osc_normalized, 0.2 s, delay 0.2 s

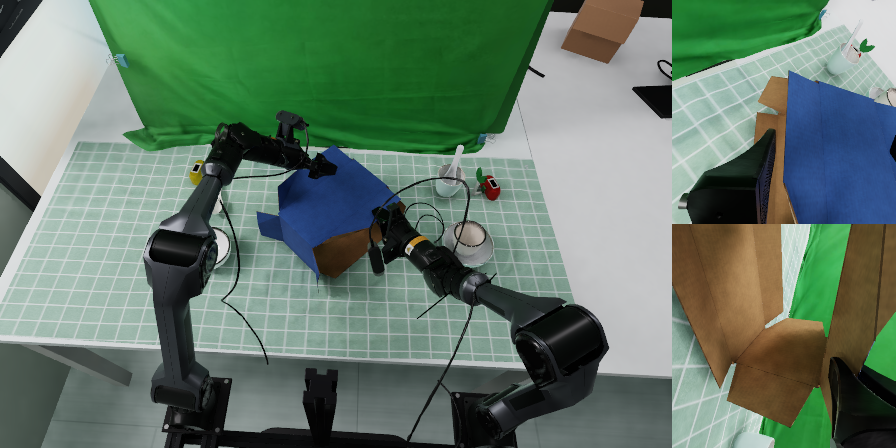R 385 -59 161, 80 50 -34, 23 26 94, 3. L 497 88 192, 34 -69 -64, -62 -67 40, 99. Camera -121 29 938, 52 1 -85, 6 -100 3

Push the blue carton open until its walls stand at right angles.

[0.000, 0.000, 0.000, 0.000, 0.000, 0.000, 1.00, -0.007, -0.003, 0.005, 0.000, 0.004, -0.001, -0.51]
